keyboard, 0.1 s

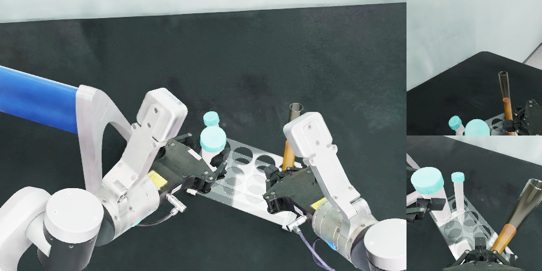R 99 764 365, -43 56 70, 85 0 53, 0. L 11 714 378, 62 43 66, 73 -1 -68, 28. Camera 849, 0 87 49, 100 0 0

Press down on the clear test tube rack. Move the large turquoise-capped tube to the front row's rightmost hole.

R> a1 r2 w1 L> d2 r9 x28
